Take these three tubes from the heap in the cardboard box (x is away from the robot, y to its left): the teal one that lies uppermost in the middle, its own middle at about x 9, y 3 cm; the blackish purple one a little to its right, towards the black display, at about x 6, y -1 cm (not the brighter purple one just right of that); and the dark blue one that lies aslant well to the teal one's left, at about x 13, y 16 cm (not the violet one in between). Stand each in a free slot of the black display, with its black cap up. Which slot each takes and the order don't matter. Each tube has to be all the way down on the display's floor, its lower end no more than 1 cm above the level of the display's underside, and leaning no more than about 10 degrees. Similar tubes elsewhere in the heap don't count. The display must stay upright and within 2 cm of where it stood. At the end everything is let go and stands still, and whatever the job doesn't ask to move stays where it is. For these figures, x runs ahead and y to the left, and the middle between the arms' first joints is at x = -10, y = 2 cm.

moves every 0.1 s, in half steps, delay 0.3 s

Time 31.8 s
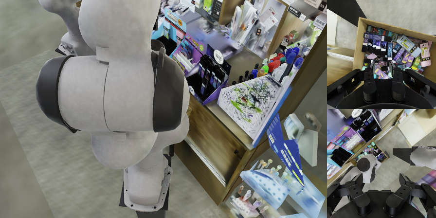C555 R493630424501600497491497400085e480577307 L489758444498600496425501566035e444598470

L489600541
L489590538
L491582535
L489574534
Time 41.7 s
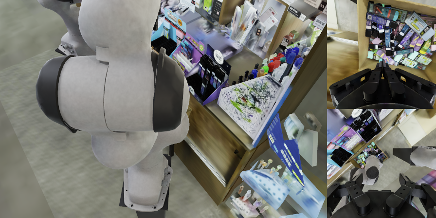C555 R493630424501600497491497400085e480577307 L497756447522597511429508570001e429602453

L497494498
L497494498
L497494498
L497494498
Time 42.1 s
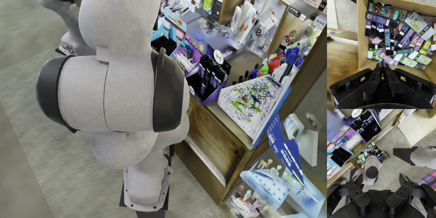C555 R493630424501600497491497400085e480577307 L497756448522597511429508570001e430602453

L497494501
L497496501
L496498502
L495500504
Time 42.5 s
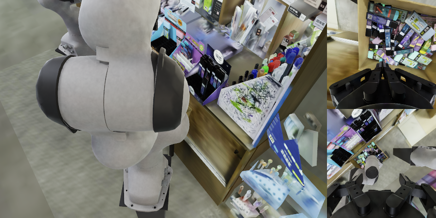C555 R493630424501600497491497400085e480577307 L497755447522597511429509570001e430602453

L495500504
L495500504
L496500502
hold
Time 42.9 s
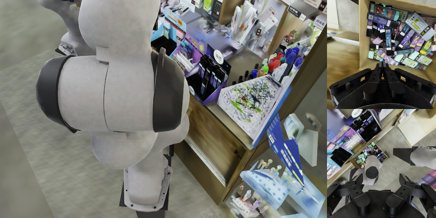C555 R493630424501600497491497400085e480577307 L497755447522597510429509570001e430602453

hold
hold
hold
L496530502496498507514
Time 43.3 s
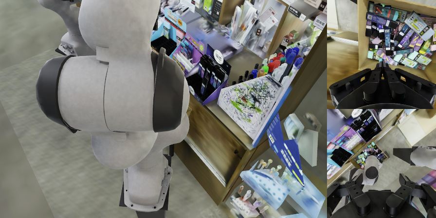C555 R493630424501600497491497400085e480577307 L497755448522597511429509570001e430602454

L496560507493496514511
L499582509490494518510
L511598512488492518510
L519610511488492518511
L520614506489492517512
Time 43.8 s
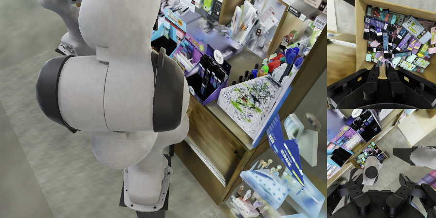C555 R493630424501600497491497400085e480577307 L494758448517598509428507569012e434602456

L521596502491496510500
L517588497492496509512
L514578493493498507512
L513572492494498506511
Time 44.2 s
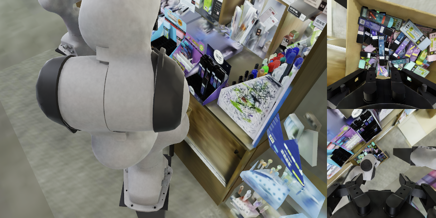C555 R493630424501600497491497400085e480577307 L493769450506600503424503565023e447607463

L514566493494498506500
L515560496495498504500
L515556496495500504500
L514552497495500504500
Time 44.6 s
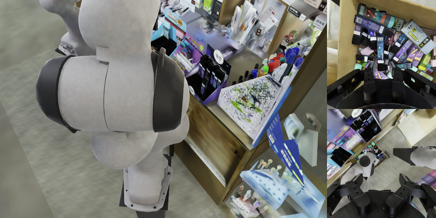C555 R493630424501600497491497400085e480577307 L493776451501600500423501564035e455614466

L512550496
L512550496495498504500
L512548496
L512542496
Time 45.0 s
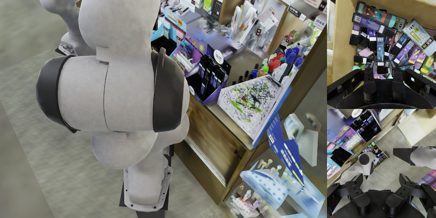C555 R493630424501600497491497400085e480577307 L493780451499600498422500563035e458617468

L512538496
L511534495
L509530494
L509530494
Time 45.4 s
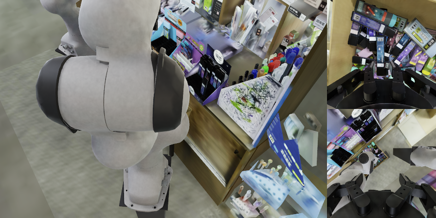C555 R493630424501600497491497400085e480577307 L493783451497600497422500562035e460619470

L511530495
L509528497
L508522498
L506512499
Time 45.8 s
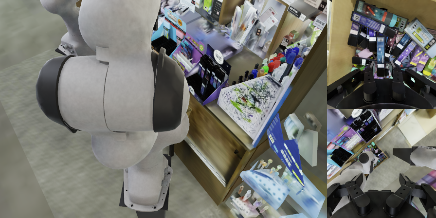C555 R493630424501600497491497400085e480577307 L494783451497600497422500563035e461620470

L502502497
L501496496
L499492497
L498492499
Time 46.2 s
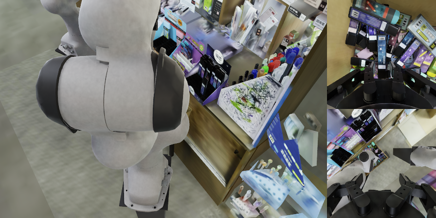C555 R493630424501600497491497400085e480577307 L495787451497600496422500563035e463624470

L498492503
L498492503
L498494503
L498494503
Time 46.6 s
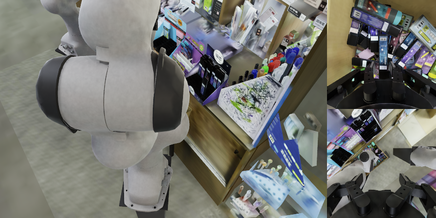C555 R493630424501600497491497400085e480577307 L495787450497600496422500562035e463624470

L498494503
L498494503
L498494503
L498494503
L497494505
L497494505
L498496503
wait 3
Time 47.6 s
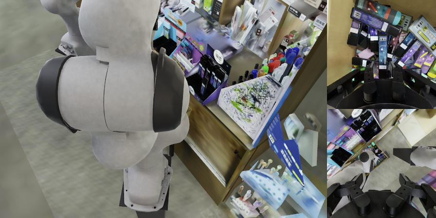C555 R493630424501600497491497400085e480577307 L495787450497600496422500562035e463623470

hold
L498514499
L498522499
L498530499
L498530499
L500536500
L504538498
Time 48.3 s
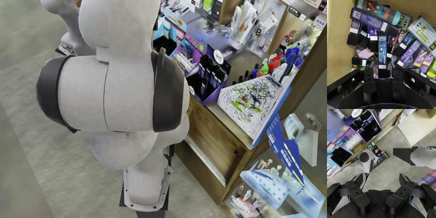C555 R493630424501600497491497400085e480577307 L495786451497600496422500562035e463623470

L505542496
L509544494
L512544493
L513540492
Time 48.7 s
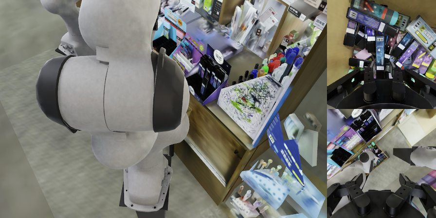C555 R493630424501600497491497400085e480577307 L493788451496600497422499563035e463624470

L513534492
L513530492
L513528492
L513528492
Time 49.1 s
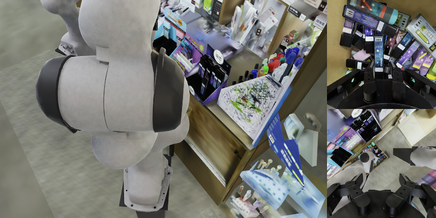C555 R493630424501600497491497400085e480577307 L493790451496600497422499563035e463626470

L513528492
L510528492
L505524496
L498518499
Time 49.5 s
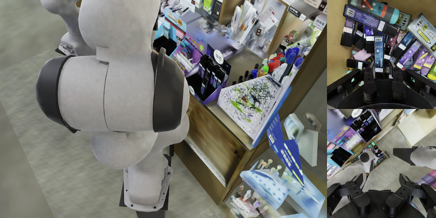C555 R493630424501600497491497400085e480577307 L493790451497600497422499563035e464627470

L500506500
L501504498
L501504498
L501504498499500502465
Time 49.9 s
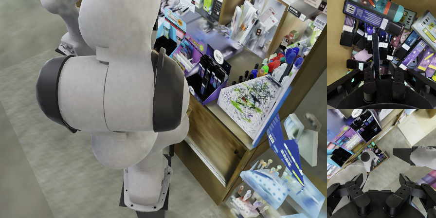C555 R493630424501600497491497400085e480577307 L494793451497600497422500562035e464629469

L501504498499500502465
L501504498499500502466
L492508504501500503481
L486510507502500504488
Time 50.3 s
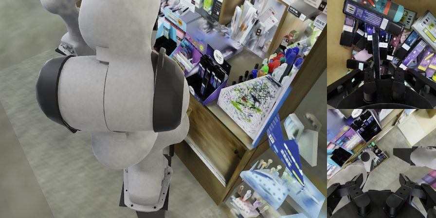C555 R493630424501600497491497400085e480577307 L495793450498600497422500562027e464629469

L484510509502500504490
L484510509502500504490
L484510509502500504490
L484510509
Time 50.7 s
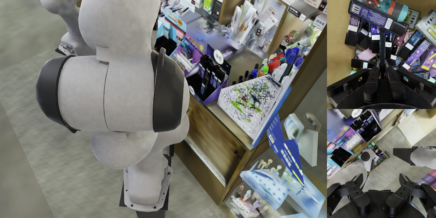C555 R493630424501600497491497400085e480577307 L496792449499600496422502562010e464629469

L484510509
L484510509
L484510509
L488500507
L492490504
L496482502
L497472501
L492472490498502506490
L488472482497502508490
L487472479496500509490
L485474476494500508490
L484474474493500510490
L484474474492500509490
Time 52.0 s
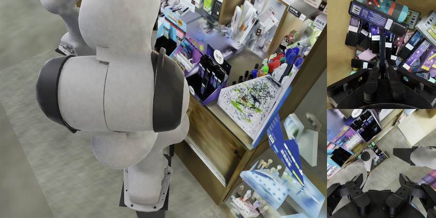C555 R493630424501600497491497400085e480577307 L496792449498600496422501563010e464629469

L485474480492500509490
L487480484494500508490
L490486491496500507490
L492488494497500505490
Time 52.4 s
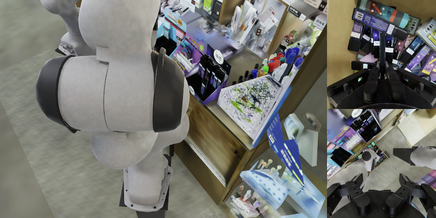C555 R493630424501600497491497400085e480577307 L495792446497600494422501563010e464629469

L492488494497500505490
L492488494497500505490
L492488494497500505490
L492488494497500505490
L493488496497500505490
L493488496498502506490
L494488498
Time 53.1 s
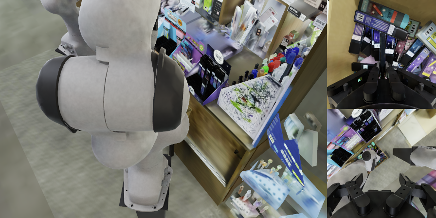C555 R493630424501600497491497400085e480577307 L494792445496600493422501562010e465629470

L494488498
L496488499
L500490500
L502490504
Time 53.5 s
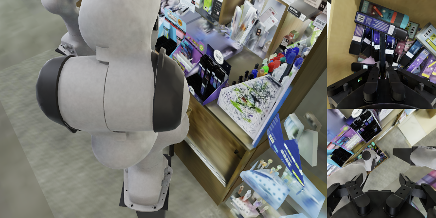C555 R493630424501600497491497400085e480577307 L494792444493599492422500562010e465629471

L504490505
L503492507
L500494507
L499496509
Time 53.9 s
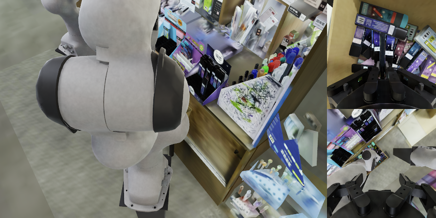C555 R493630424501600497491497400085e480577307 L493791443492599492422499562010e465628471

L498498506
L499500504
hold
hold
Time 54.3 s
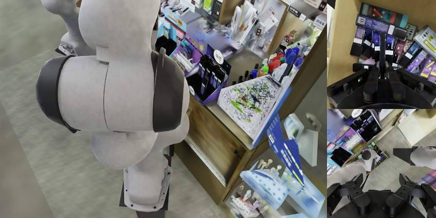C555 R493630424501600497491497400085e480577307 L493791444493599492422499563010e465627472

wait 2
L501498498
L501496498
L497496493
L492496490
L491498489
L487498484
L485500483
L487500484
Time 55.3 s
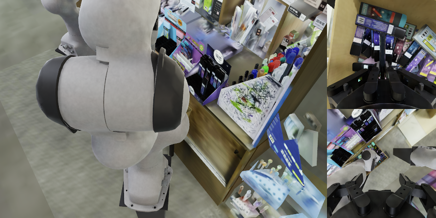C555 R493630424501600497491497400085e480577307 L493790444493599492423499563010e465627471

L490500486
L494500491
L497500493498494499490
L498500496498492499490
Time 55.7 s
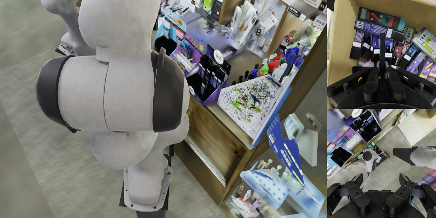C555 R493630424501600497491497400085e480577307 L492790442492599492424499565010e464627470

L498500496498492499490
L499500494498494499490
L499500494
L499500494
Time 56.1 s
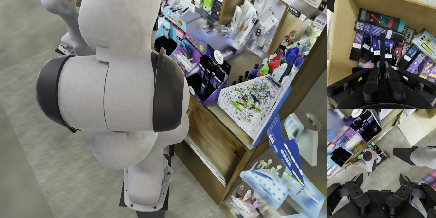C555 R493630424501600497491497400085e480577307 L491790442492599492424499564010e464627470

hold
hold
hold
hold
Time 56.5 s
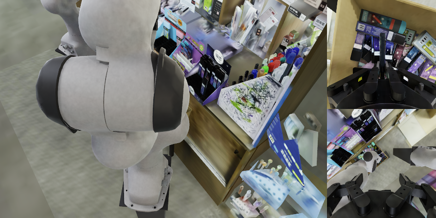C555 R493630424501600497491497400085e480577307 L491790441493599492422500563010e464627470

hold
hold
hold
hold
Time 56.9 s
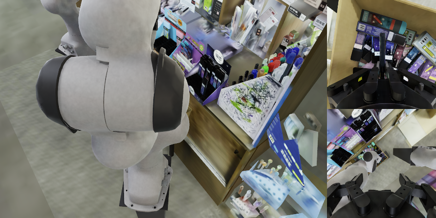C555 R493630424501600497491497400085e480577307 L491790441493599492422500563010e464627470

hold
L500500500500502500514
L501502503500500500505
L501502503500500500505
L501500503
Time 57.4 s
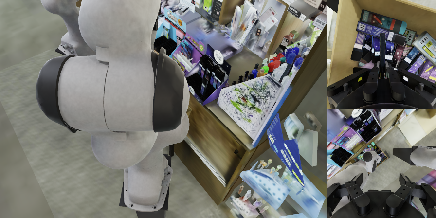C555 R493630424501600497491497400085e480577307 L491790441493599491422500562010e464627470

L500500500
hold
hold
hold
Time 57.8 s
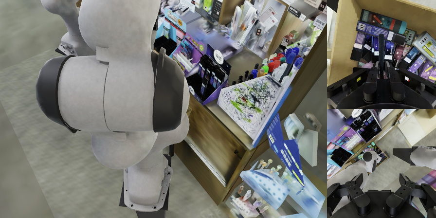C555 R493630424501600497491497400085e480577307 L491790441493599491422500562015e464627470

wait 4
L500500500500502500519
L500500500500502500519
L500500500500500500519
L500500500500500500506
hold
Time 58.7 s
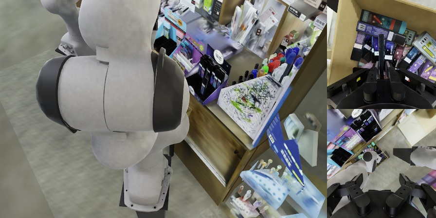C555 R493630424501600497491497400085e480577307 L491790441493599491422500562022e464627470

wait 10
L498494503
L497488505
L494488508
L492486509
L488486511
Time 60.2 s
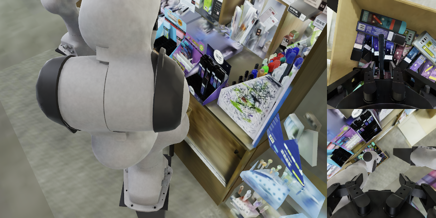C555 R493630424501600497491497400085e480577307 L491790441493599491422500563035e464627470

L485486514
L483486515
L483486515
L483486515
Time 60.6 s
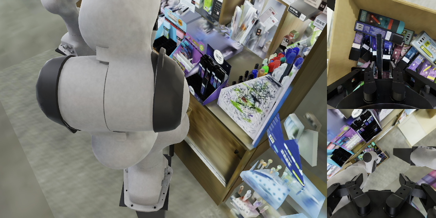C555 R493630424501600497491497400085e480577307 L490790442493599491422500562035e464626471

L484486513
L488484511
L494484508
L506478499
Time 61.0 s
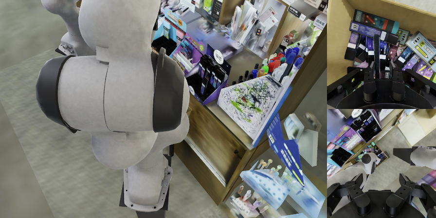C555 R493630424501600497491497400085e480577307 L487789444493599491422500562035e464625472

L517474490
L514476490
L510482492
L502488497
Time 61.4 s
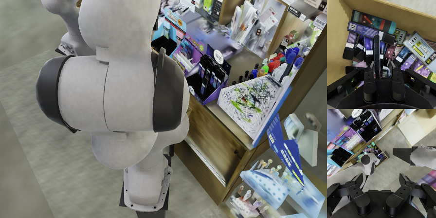C555 R493630424501600497491497400085e480577307 L487788445494599491422500562035e464624473

L498494499
L497496501
L497496501
L500494500
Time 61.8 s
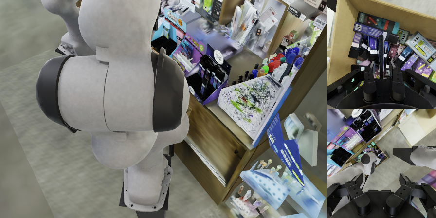C555 R493630424501600497491497400085e480577307 L489786444495599491422502562035e464623473

L503494499
L504496501
hold
hold
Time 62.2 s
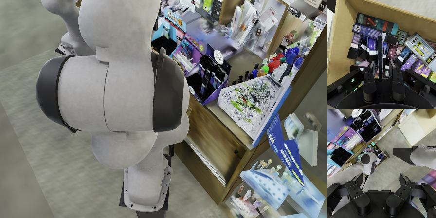C555 R493630424501600497491497400085e480577307 L488786444493599491422500562035e464623473

hold
hold
hold
hold
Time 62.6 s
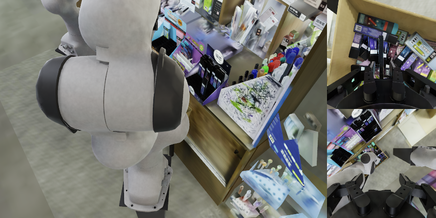C555 R493630424501600497491497400085e480577307 L489785444493599491422500563035e464622473

hold
hold
hold
hold
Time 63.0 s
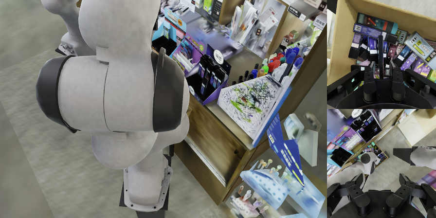C555 R493630424501600497491497400085e480577307 L489785444493599491422500563035e463622473

L498512499
L498520496
L496526495
L496526495
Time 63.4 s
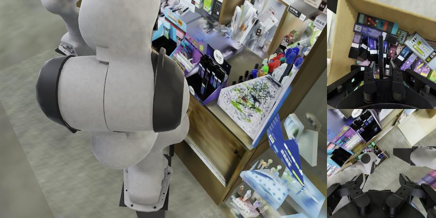C555 R493630424501600497491497400085e480577307 L489785444493599491422500563035e463622473

L501530491
L506530487
L510532485
L513534485
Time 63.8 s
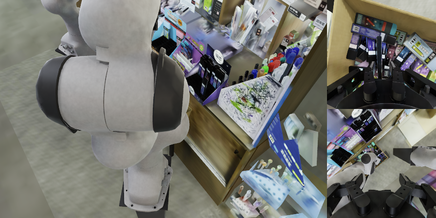C555 R493630424501600497491497400085e480577307 L487786444492599492422499563035e464623472

L513530487
L512526489
L511520491
L510518492
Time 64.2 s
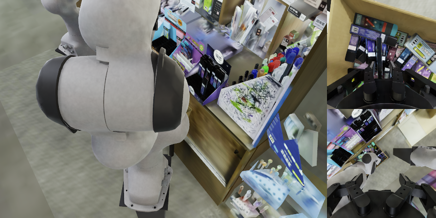C555 R493630424501600497491497400085e480577307 L487788443492599492422499563035e464624471

L510516492
L509516494
L509514494
L505512496
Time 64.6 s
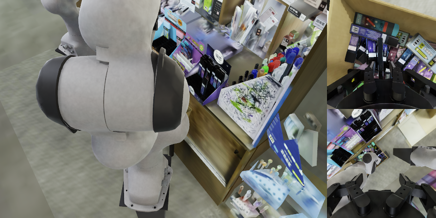C555 R493630424501600497491497400085e480577307 L487789443492599492422499563035e464626471

L504508498
hold
hold
L501496498
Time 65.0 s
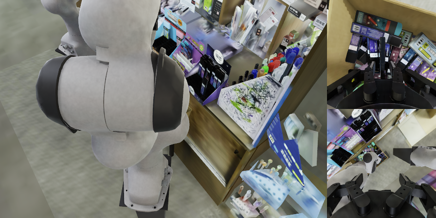C555 R493630424501600497491497400085e480577307 L488791442493599491422500563035e465627471

L500494500
L500494500
L497494501
L497494501
L497494501
L497494501
L497494501
L497496501
L497494501
L497496501
L497496501
L497496501
L497496501
L501492498
L505488496
L509484494
L510484492
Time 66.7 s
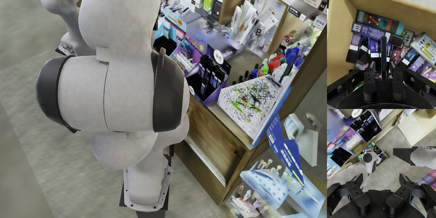C555 R493630424501600497491497400085e480577307 L489791442493599491422500563035e465628471

L509484494
L511484495
L512486496
L514486497
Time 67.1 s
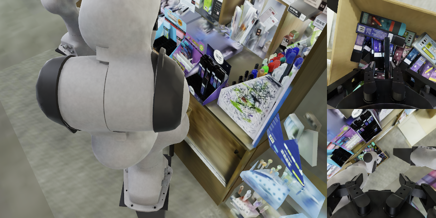C555 R493630424501600497491497400085e480577307 L490789440494599491422501563035e464627471

L514488497
L515488496
L512492496
L511494498
